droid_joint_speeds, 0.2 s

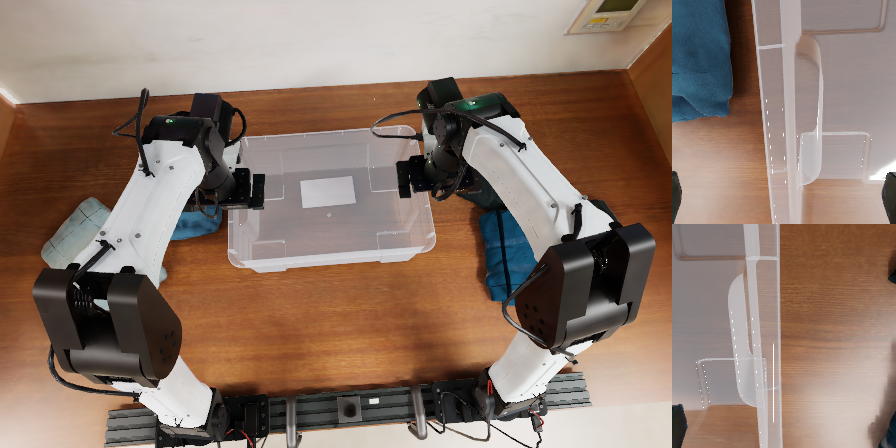R joints 11 110 95 -70 3 11, 377 -181 142, 7 -2 -100, 1 -100 3, 100. L joints -9 108 93 -69 -3 -7, 376 203 140, 7 3 -100, -3 -100 -4, 99. Camera 72 24 792, 36 -3 -93, -7 -100 0

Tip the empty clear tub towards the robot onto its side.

[0.00, 0.18, 0.14, -0.08, -0.02, -0.02, 0.00, 0.00, 0.16, 0.12, -0.08, 0.02, -0.02, 0.01]
